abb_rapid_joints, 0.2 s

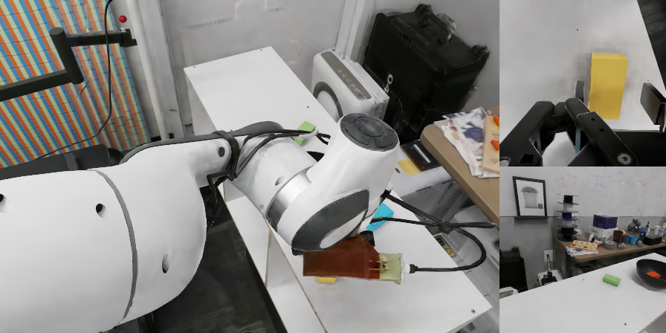R joints -78 56 64 -112 -63 123 -50, 567 -193 329, 1 1 -100, -93 38 0, 60. Camera 339 -445 974, 20 61 -77, 95 -31 0
MoveAbsJ [-77.9,56.2,64.4,-111.8,-63.1,123.0,-50.1], vmax, fine, tool0;
g_MoveTo 59.7;

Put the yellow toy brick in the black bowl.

MoveAbsJ [-76.7,56.3,63.5,-110.7,-63.1,122.9,-49.8], vmax, fine, tool0;
g_MoveTo 60.2;
